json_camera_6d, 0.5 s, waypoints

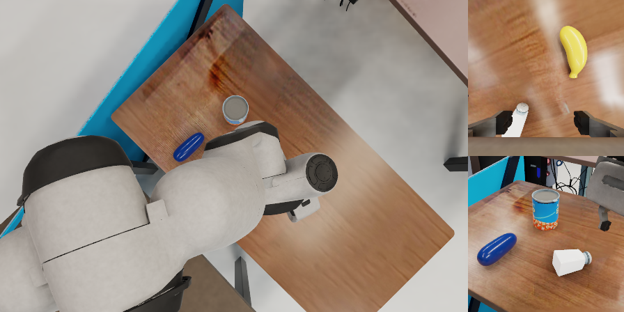R 103 69 929, -20 14 97, 43 90 -4, 78. Camera 1015, 0 -5 -100
{"arm": {"position": [0.103, 0.069, 0.929], "rotation": [0.880, -0.410, 0.239, 0.431, 0.901, -0.040], "gripper": 0.078}}

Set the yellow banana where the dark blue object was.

{"arm": {"position": [0.170, 0.095, 0.927], "rotation": [0.758, -0.649, 0.065, 0.652, 0.757, -0.041], "gripper": 0.078}}
